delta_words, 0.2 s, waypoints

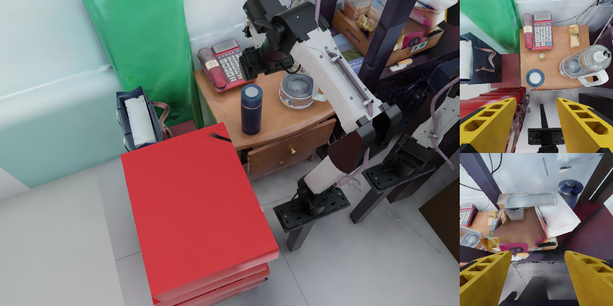R 623 609 806, -31 59 74, 93 5 35, 77. L 54 600 597, -17 88 45, 94 0 35, 58. Camera 916, -3 86 51, 100 4 0

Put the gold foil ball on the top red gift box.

R left 28 up 2 near 29 tipnear 7 cw 7 close 1 L left 10 down 21 away 34 tipaway 0 close 1
